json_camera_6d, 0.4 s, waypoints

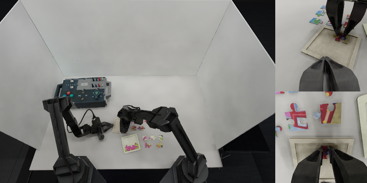R -83 234 1050, -2 57 82, -6 82 -57, 9. L -175 229 1056, 84 -9 53, 40 77 -50, 0. Camera 1018, 2 -56 -83
{"right": {"position": [-0.083, 0.234, 1.050], "rotation": [0.998, 0.060, -0.019, -0.060, 0.820, -0.570], "gripper": 0.009}, "left": {"position": [-0.175, 0.229, 1.056], "rotation": [0.356, -0.637, -0.684, 0.399, 0.766, -0.505], "gripper": 0.000}}

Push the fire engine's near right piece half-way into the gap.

{"right": {"position": [-0.083, 0.225, 1.042], "rotation": [0.997, 0.071, -0.024, -0.072, 0.818, -0.571], "gripper": 0.048}, "left": {"position": [-0.177, 0.240, 1.063], "rotation": [0.383, -0.653, -0.653, 0.407, 0.754, -0.516], "gripper": 0.000}}
